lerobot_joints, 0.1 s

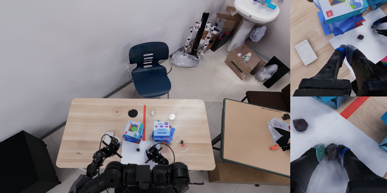R joints -9 12 -27 66 -4 11 4, 225 -13 15, 60 54 -59, 67 -74 1, 22. L joints 49 -56 -21 127 -49 -17 32, 211 181 209, 56 -43 -71, -60 -80 1, 0. Camera -87 3 1370, 50 1 -86, 1 -100 0
{"right_j1.pos": -9.4, "right_j2.pos": 12.1, "right_j3.pos": -27.2, "right_j4.pos": 65.9, "right_j5.pos": -4.3, "right_j6.pos": 11.0, "right_j7.pos": 4.3, "right_grip.pos": 23, "left_j1.pos": 48.9, "left_j2.pos": -55.9, "left_j3.pos": -21.1, "left_j4.pos": 126.7, "left_j5.pos": -48.6, "left_j6.pos": -17.2, "left_j7.pos": 31.7, "left_grip.pos": 0}

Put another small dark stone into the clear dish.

{"right_j1.pos": -9.4, "right_j2.pos": 12.1, "right_j3.pos": -27.2, "right_j4.pos": 65.9, "right_j5.pos": -4.3, "right_j6.pos": 11.0, "right_j7.pos": 4.3, "right_grip.pos": 6, "left_j1.pos": 48.9, "left_j2.pos": -55.9, "left_j3.pos": -21.1, "left_j4.pos": 126.7, "left_j5.pos": -48.6, "left_j6.pos": -17.2, "left_j7.pos": 31.7, "left_grip.pos": 0}
